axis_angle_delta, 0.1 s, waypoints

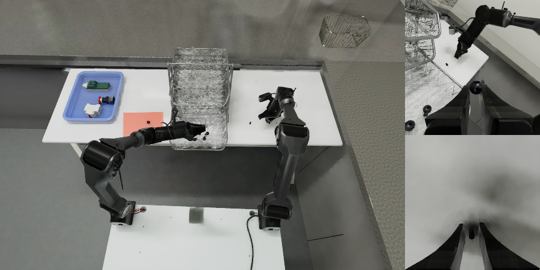R 463 -352 20, 5 3 -100, 41 -91 0, 16. L 307 -15 181, 30 -93 -20, -75 -35 56, 14. Camera -161 -27 978, 48 1 -88, 3 -100 0

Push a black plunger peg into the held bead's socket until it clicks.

right position: -0.1 0.0 -0.7; rotation: -0.05 0.50 -0.87 0.7
left position: 0.0 0.0 0.0; rotation: 0.40 -0.91 0.12 0.7; gripper: 0.0
